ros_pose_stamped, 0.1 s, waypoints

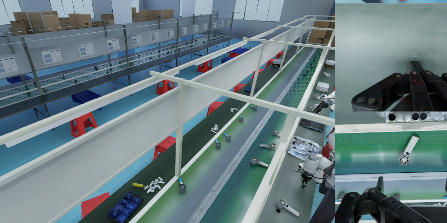R 345 -273 393, 45 1 -89, 2 100 2, 88. L 228 452 22, -8 -8 -99, 0 100 -8, 3. Camera 415 2119 1449, 54 -68 -49, -78 -62 0
right_pose: {position: {x: 0.3451, y: -0.2732, z: 0.3925}, orientation: {x: 0.014, y: 0.973, z: 0.009, w: 0.231}}
right_gripper: {position: 0.0876}
left_pose: {position: {x: 0.2285, y: 0.4520, z: 0.0224}, orientation: {x: 0.000, y: -0.998, z: 0.040, w: 0.038}}
left_gripper: {position: 0.0027}

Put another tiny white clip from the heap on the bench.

left_pose: {position: {x: 0.2291, y: 0.4589, z: 0.0197}, orientation: {x: -0.009, y: -0.999, z: 0.031, w: 0.039}}
left_gripper: {position: 0.0000}
